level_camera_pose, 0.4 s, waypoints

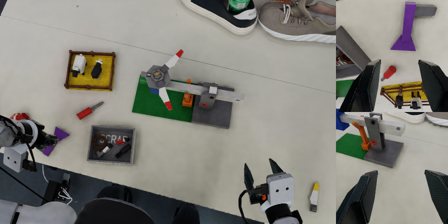R 206 796 117, -19 36 91, 98 1 20, 54. L -303 868 201, 21 97 15, -87 12 48, 44. Camera 947, 0 96 29, 100 0 0
R551699279481536591598501520054 L424717300521597515413512548044

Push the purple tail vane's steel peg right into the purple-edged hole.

L421719298517597515415507552044
